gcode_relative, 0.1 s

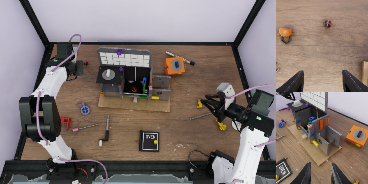R 214 -244 267, 65 66 -37, 71 -70 0, 23. L 450 325 153, 60 5 -80, 5 -100 -2, 48. Camera -178 25 979, 51 -1 -86, 0 -100 1

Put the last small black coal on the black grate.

T1 G91 G1 X0.0 Y0.0 Z0.0 A0.0 B0.0 C0.0 S22.3
T2 G91 G1 X17.7 Y0.5 Z-18.9 A0.0 B0.0 C0.0 S47.8
